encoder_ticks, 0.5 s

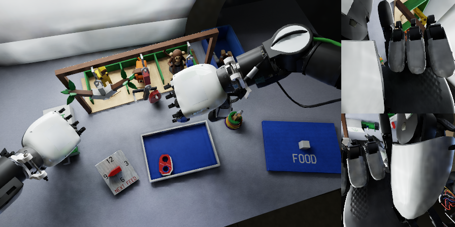R joints -18 -70 80 -105 54 13, 409 -76 113, -26 4 -97, -14 -99 -1, 42, tips 22 108 81, 26 43 89, 23 74 8, 41 72 -2, 58 70 -13. L joints 58 -48 61 14 -34 79, 432 273 62, 6 2 -100, 68 -73 2, 20, tips 35 -95 69, 36 -53 76, 15 -76 6, 30 -74 -6, 46 -72 -18. Camera 225 27 636, 36 -7 -93, -20 -98 0
1838,1253,2962,859,2665,2193,42,22,108,81,26,43,89,23,74,8,41,72,-2,58,70,-13,2712,1503,2737,2213,1662,2941,20,35,-95,69,36,-53,76,15,-76,6,30,-74,-6,46,-72,-18

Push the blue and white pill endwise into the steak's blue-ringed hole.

1838,1253,2962,859,2665,2193,40,22,108,81,26,43,89,23,74,8,41,72,-2,58,70,-13,2677,1479,2770,2202,1727,2895,15,35,-94,68,36,-53,75,15,-76,6,30,-74,-6,46,-72,-18
